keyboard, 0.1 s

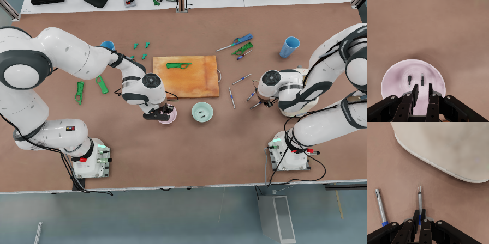R 446 1077 502, 26 96 14, 48 0 -88, 9. L -128 1042 413, 1 100 -1, -100 1 8, 22. Camera 1098, -1 94 33, 100 1 0

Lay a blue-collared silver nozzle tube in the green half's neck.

R> a1 r3 x9
